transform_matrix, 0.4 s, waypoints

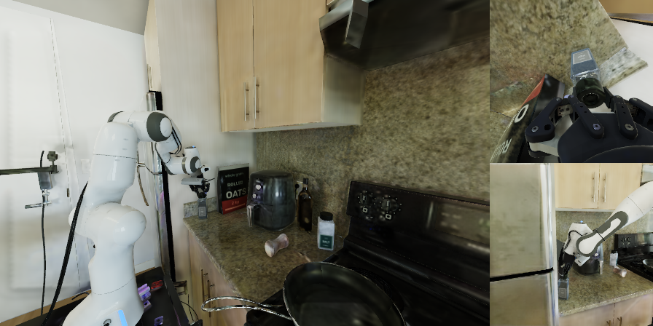R 490 439 159, 24 19 -95, -64 77 -1, 51. Camera 27 -647 530, 61 78 -14, 79 -61 -2
matrix: -0.733 -0.636 0.241 0.490 -0.607 0.771 0.192 0.439 -0.308 -0.006 -0.951 0.159; gripper: 0.051

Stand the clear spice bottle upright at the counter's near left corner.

matrix: -0.734 -0.639 0.231 0.487 -0.611 0.770 0.185 0.437 -0.296 -0.005 -0.955 0.153; gripper: 0.074
